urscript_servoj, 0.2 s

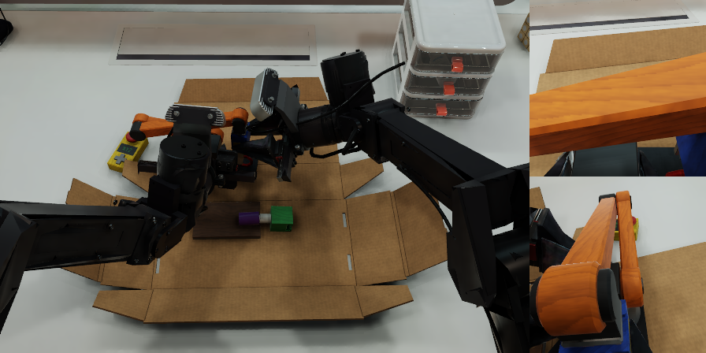R joints 20 143 114 -12 -56 -36, 517 27 75, 12 92 -38, 99 -14 -2, 31. L joints -29 122 68 30 -19 -8, 519 81 51, 90 -12 -42, -13 -99 0, 42. Camera 11 -7 698, 58 0 -82, 0 -100 0
servoj([0.3463, 2.4883, 1.9835, -0.2108, -0.9763, -0.6366]) # right
rq_move(165) # right
servoj([-0.4999, 2.1320, 1.1901, 0.5232, -0.3403, -0.1357]) # left
rq_move(132) # left

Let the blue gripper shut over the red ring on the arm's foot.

servoj([0.3377, 2.4903, 1.9540, -0.1657, -0.9921, -0.6460]) # right
rq_move(203) # right
servoj([-0.4992, 2.1329, 1.1898, 0.5244, -0.3372, -0.1357]) # left
rq_move(131) # left
